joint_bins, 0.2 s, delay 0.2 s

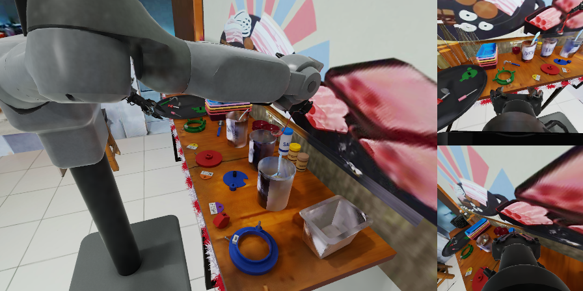R joints 53 36 -98 74 112 -24 -27, 710 -200 313, 56 65 -51, 58 -75 -32, 3. L joints 116 -68 -72 -135 -24 34 31, 295 341 114, 77 -20 -60, -25 -97 0, 89. Camera 266 -771 590, 25 81 -53, 96 -29 -1

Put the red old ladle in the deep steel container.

134 112 127 142 136 132 167 0 128 128 128 128 128 128 128 255
